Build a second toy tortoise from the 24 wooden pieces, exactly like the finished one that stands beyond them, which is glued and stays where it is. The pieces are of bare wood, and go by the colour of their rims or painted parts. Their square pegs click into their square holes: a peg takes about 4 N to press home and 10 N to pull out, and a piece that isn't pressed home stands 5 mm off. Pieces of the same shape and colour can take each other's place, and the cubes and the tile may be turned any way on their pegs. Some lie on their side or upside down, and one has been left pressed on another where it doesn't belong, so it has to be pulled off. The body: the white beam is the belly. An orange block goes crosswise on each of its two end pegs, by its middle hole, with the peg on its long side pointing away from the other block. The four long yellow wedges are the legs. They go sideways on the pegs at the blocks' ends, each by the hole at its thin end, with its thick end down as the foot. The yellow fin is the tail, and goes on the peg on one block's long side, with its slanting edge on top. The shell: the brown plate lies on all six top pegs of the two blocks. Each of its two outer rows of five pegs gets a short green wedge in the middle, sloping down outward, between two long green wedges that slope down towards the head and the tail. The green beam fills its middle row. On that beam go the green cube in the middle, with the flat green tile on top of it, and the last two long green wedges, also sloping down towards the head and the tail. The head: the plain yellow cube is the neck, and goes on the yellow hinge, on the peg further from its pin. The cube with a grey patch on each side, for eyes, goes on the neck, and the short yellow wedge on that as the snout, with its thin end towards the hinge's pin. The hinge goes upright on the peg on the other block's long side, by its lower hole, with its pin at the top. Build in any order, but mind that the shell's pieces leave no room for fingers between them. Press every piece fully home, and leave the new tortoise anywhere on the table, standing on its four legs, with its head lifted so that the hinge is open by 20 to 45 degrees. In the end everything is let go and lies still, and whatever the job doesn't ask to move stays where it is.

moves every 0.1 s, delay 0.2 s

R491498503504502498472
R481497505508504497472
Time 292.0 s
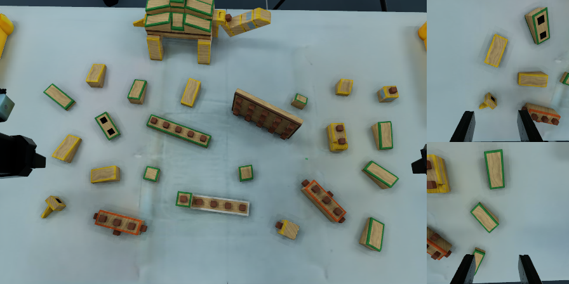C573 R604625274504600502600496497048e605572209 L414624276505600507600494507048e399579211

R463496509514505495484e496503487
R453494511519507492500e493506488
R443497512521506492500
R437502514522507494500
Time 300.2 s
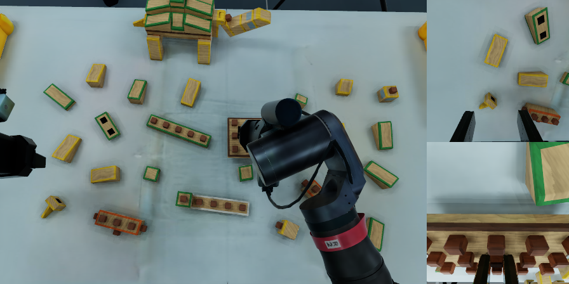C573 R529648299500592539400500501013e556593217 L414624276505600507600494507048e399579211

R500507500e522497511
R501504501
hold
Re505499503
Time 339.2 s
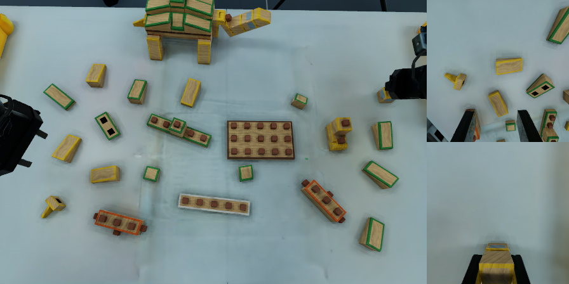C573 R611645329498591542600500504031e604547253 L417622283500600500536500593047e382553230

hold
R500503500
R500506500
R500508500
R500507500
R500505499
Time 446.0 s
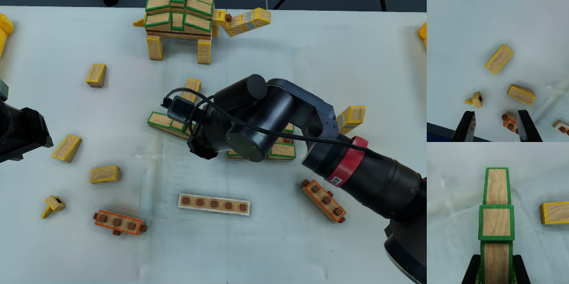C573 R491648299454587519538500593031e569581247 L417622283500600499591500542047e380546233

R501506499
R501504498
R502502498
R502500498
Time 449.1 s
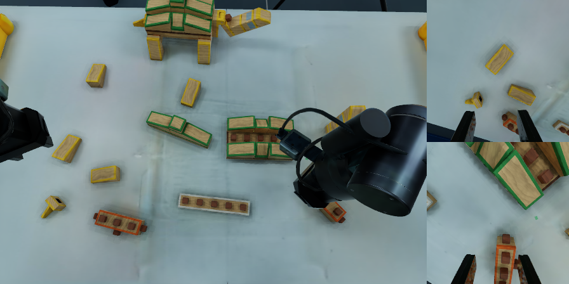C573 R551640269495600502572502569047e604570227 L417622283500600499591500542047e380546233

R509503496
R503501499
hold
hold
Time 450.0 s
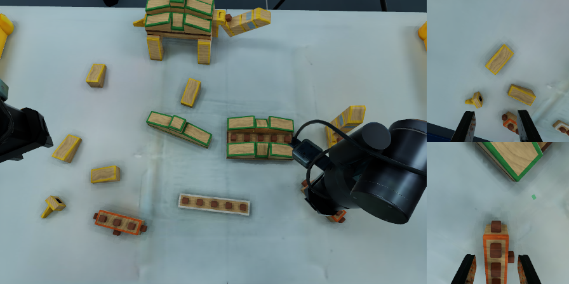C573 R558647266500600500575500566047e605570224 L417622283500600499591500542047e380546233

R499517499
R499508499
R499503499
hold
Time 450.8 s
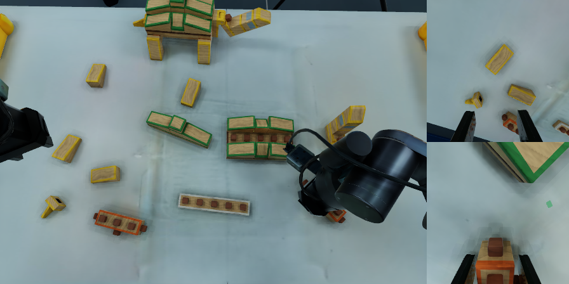C573 R558655266501600500575500566040e602573223 L417622283500600499591500542047e380546233

R500500500500500500469
R500500500500500500469
R500500500500500500469
hold
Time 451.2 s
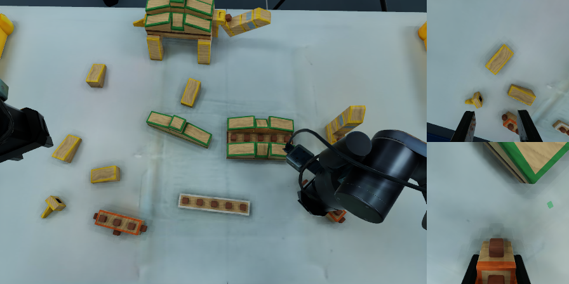C573 R558655266500600500575500566031e602573223 L417622283500600499591500542047e380546233

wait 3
R500489500
R500478501
R487470499500508500490
R474467495500517500490
R451473491501525501490
R439481489501531500490
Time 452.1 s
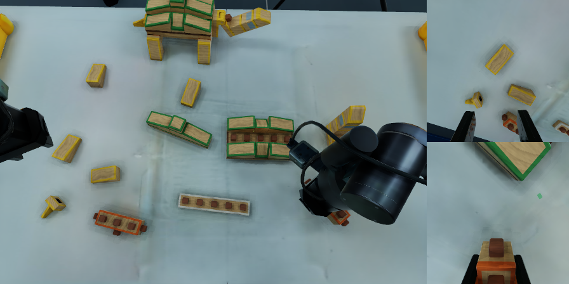C573 R555646265501600499581500558031e601573224 L417622283500600499591500542047e380546233

R431487486500532502490
R432490486500531502490e447526510
R443498488500527501490e456517509
R455505491501523500490
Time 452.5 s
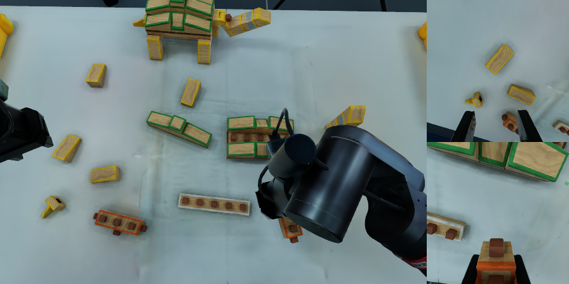C573 R532639260501600499599499515031e585584225 L417622283500600499591500542047e380546233

R476511494500513500490
R490515496499504500490
R499510499e504497507
R499503499e505497508
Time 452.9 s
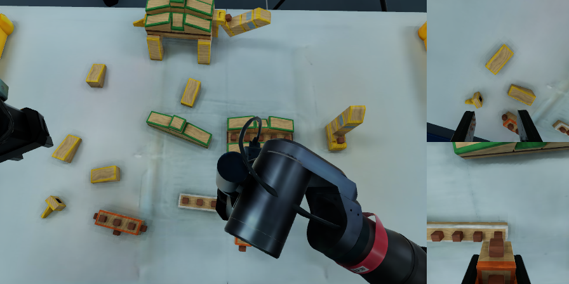C573 R517641257500600499599500489031e572589226 L417622283500600499591500542047e380546233

R501499502
hold
hold
R502501507
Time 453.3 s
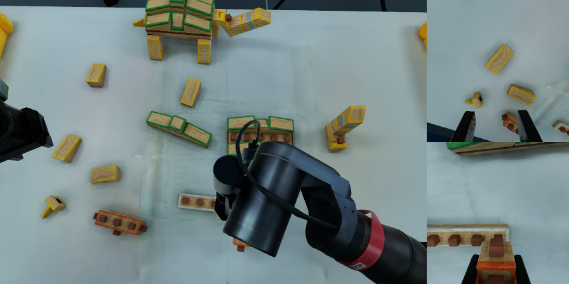C573 R516644257501600498599499488031e573589228 L417622283500600499591500542047e380546233

R502503513
R503504518501499501490
R503505519e507492519
R503507513e507492518
R503508507
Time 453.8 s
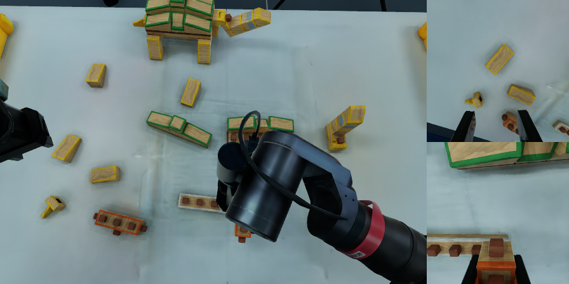C573 R517645262500600499599500489031e573588230 L417622283500600499591500542047e380546233

R501505500
hold
hold
hold
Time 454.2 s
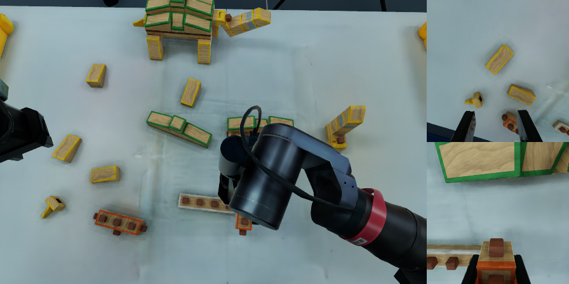C573 R518647264500600499599500489031e575586234 L417622283500600499591500542047e380546233

R501502499
R501503498
R501504498
R501504499e503496507
R501504500e504495509
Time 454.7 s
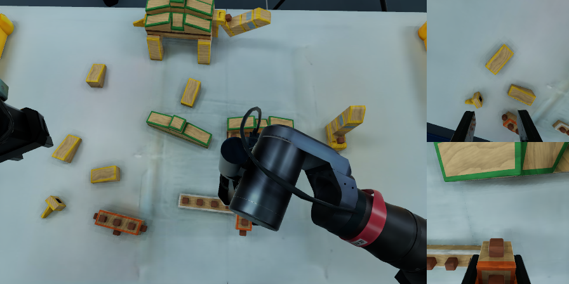C573 R518648264500600499599500489031e575586234 L417622283500600499591500542047e380546233

R501504501
R500503500
hold
hold
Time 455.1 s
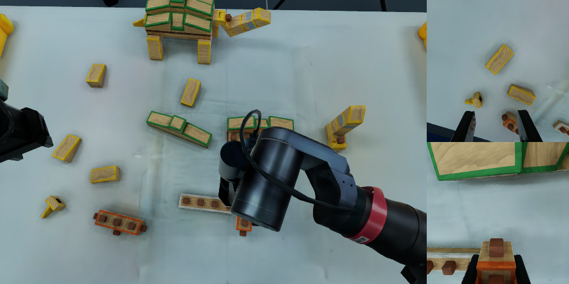C573 R518649264500600499599500489031e576585236 L417622283500600499591500542047e380546233

hold
R499502501
R499505501
R499506501
R499506500
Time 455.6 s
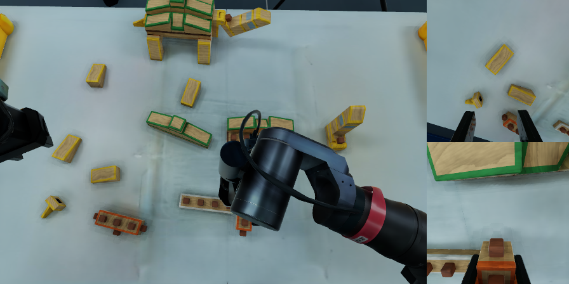C573 R518650264500600499599500489031e576585236 L417622283500600499591500542047e380546233

R499504500
R500503500e501498505
R500501499e502497506
R500500500
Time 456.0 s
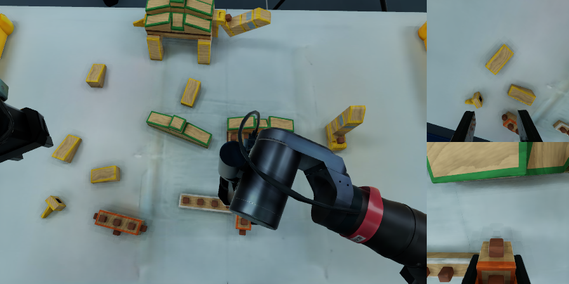C573 R518651264500600499599500489031e576585236 L417622283500600499591500542047e380546233

R500500500
hold
hold
hold
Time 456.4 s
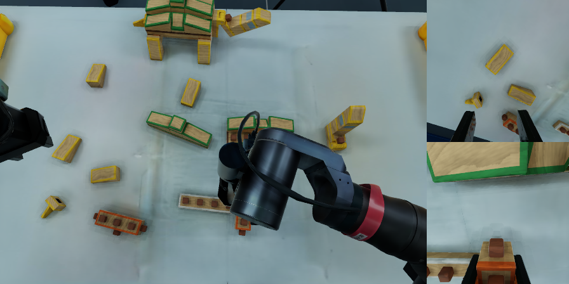C573 R518651264500600499599500489031e576584237 L417622283500600499591500542047e380546233

hold
R500500500500500500517 L509500493500493499500
R500500500500500500517 L517500485500487498500
R500489500500500500515 L531505472499481498500
R500479500 L541510464499475498500
R507468503 L549518457498475496500
R514464505e520483517 L551523455498475496500
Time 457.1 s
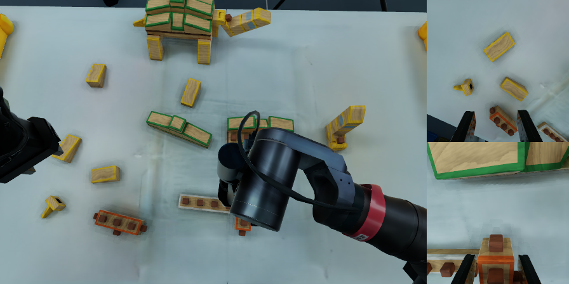C573 R518649264500600499599500489047e577584238 L425623276501600500578499563047e381550231

R533464512e536473516 L550526455497475496500
R550465517 L549526457497476496500
R562471519 L539525465497479497500
R564477517 L533524471497483497500
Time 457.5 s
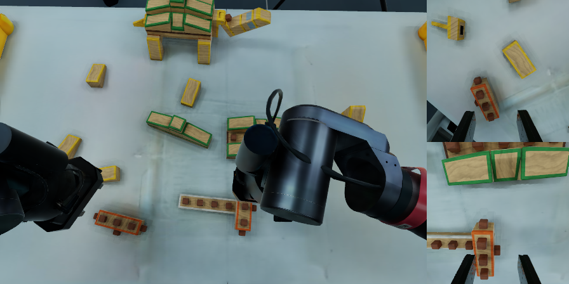C573 R526635266499600499599501490047e587576242 L443632260505600500548498588047e387565224

R565481517e551452489 L522519480498487498500
R565482517e546449487 L515514485498491498500
R566484517 L508507492499496499500
R564488516 L504503496
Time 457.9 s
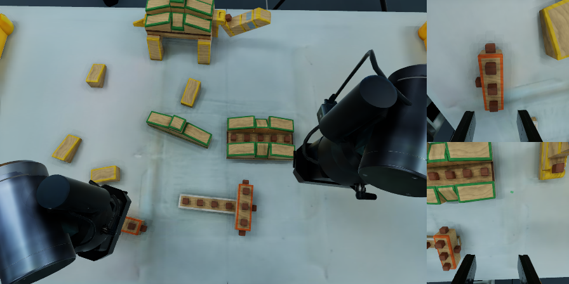C573 R551625273499600499600501490047e606561238 L454640250508600499526499597047e395575217

R554495514 L501500498
R545500511 Le497497505
R531502507 Le497496506
R523502505501501500500
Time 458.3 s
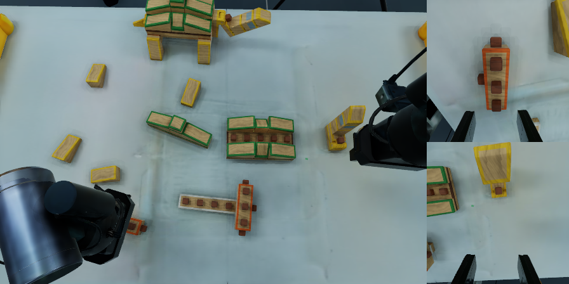C573 R573622279500600500600500490047e616547232 L456641249508600498524500597047e396577216

R510501502
R505500499e500503497
Re499504498
hold
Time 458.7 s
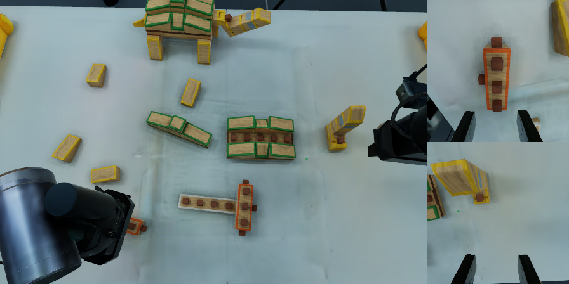C573 R582622281500600501599501489047e618543229 L456641248508600498524500597047e395576217

hold
hold
L501510501
L501519502
L501526501
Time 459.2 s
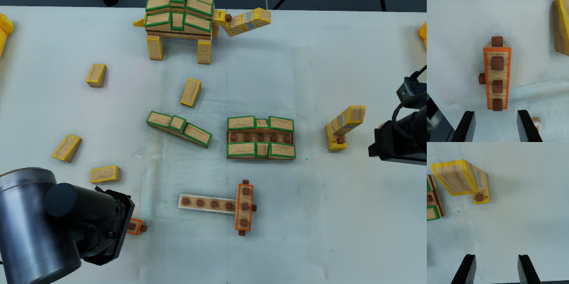C573 R582622281499600501599501489047e618544229 L456641248509600498524500597047e395576217

L502528500
L501524498
L501519498
L500511499
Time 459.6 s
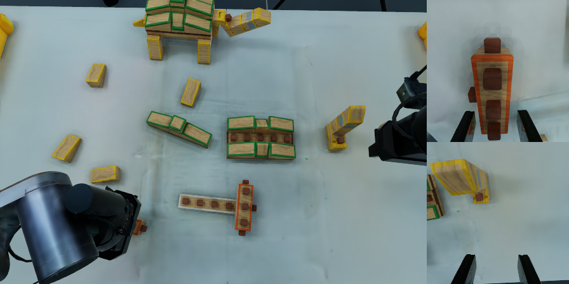C573 R582622281499600500599501489047e618544229 L456651249509600499524499597047e397578216

L500504499
hold
hold
L500501499500500500460
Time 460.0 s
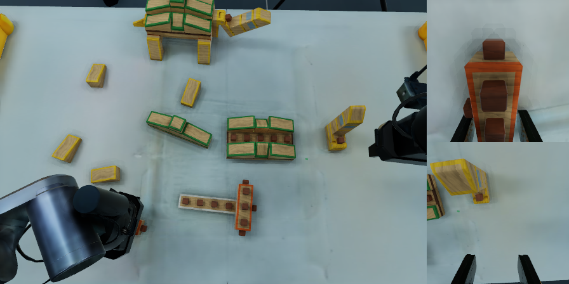C573 R582622281499600500599501489047e618544229 L456655249509600498524500597047e398579216

L500501499500500500460
L500501499500500500466
L500500500500500500469
L500500500500500500469
